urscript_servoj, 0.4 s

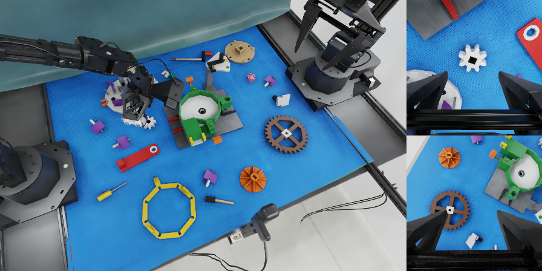R joints 19 -47 37 0 62 -10, -74 -240 293, -18 55 -81, 89 45 10, 64. L joints 12 8 29 0 53 45, 73 140 63, 0 1 -100, -84 54 0, 64. Camera -331 135 646, 42 -20 -89, -39 -92 2
servoj([0.3235, -0.8193, 0.6453, -0.0044, 1.0816, -0.1736]) # right
rq_move(0) # right
servoj([0.2084, 0.1426, 0.5127, 0.0036, 0.9198, 0.7779]) # left
rq_move(0) # left

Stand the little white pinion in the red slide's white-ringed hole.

servoj([0.3210, -0.8193, 0.6453, -0.0043, 1.0816, -0.1746]) # right
servoj([0.2056, 0.2008, 0.5276, 0.0038, 0.8436, 0.7759]) # left
